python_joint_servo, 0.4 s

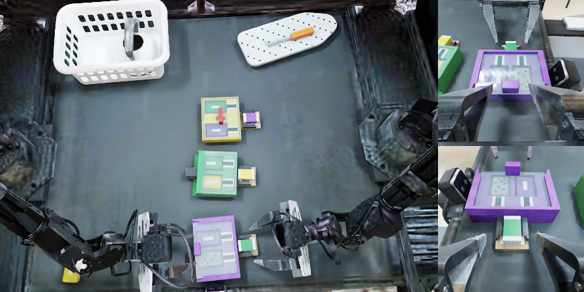R joints 47 20 45 61 -43 -26, -220 -92 32, -4 84 -54, 100 5 0, 62. L joints -44 18 33 -82 -38 48, -225 51 63, 3 -82 -57, -100 -4 1, 46. Camera -279 -7 831, 34 -2 -94, -6 -100 0
right.servo_j([0.814, 0.343, 0.780, 1.071, -0.746, -0.462])
right.gripper.move(0.062)
left.servo_j([-0.763, 0.323, 0.581, -1.432, -0.663, 0.835])
left.gripper.move(0.046)

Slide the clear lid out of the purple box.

right.servo_j([0.794, 0.383, 0.756, 1.037, -0.754, -0.429])
left.servo_j([-0.755, 0.347, 0.572, -1.405, -0.660, 0.805])
